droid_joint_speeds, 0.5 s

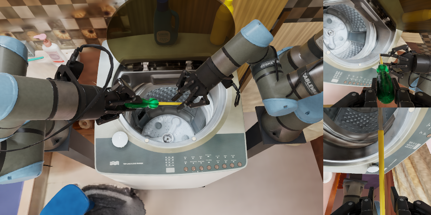R joints 6 -74 -152 3 103 -193, 25 -45 180, -31 66 -69, -90 -43 1, 32. L joints -173 -51 -137 -40 101 -110, -34 80 314, 29 -63 -72, 41 -59 69, 27. Camera -274 5 824, 40 1 -92, -3 -100 -2

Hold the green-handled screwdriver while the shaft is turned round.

[-0.06, 0.22, 0.01, -0.24, 0.04, -0.04, 0.63, 0.00, 0.00, 0.00, 0.00, 0.00, 0.00, 1.00]
